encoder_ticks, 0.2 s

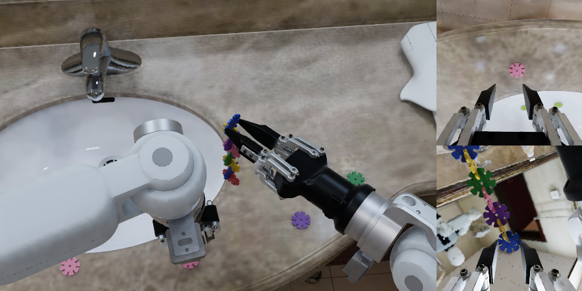R joints -13 20 -50 111 -94 -21 9, 526 -97 276, 70 71 -1, -65 65 39, 31. L joints -6 -68 53 -91 30 -15 82, 463 -26 59, 10 -8 -99, -15 99 -9, 44. Camera 82 -33 963, 52 -4 -85, -8 -100 0
1903,2281,1485,3315,977,1809,2149,31,1980,1275,2654,1007,2391,1877,2981,44

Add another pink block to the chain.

1902,2280,1486,3312,976,1802,2156,17,1943,1260,2723,1049,2342,1874,2962,44
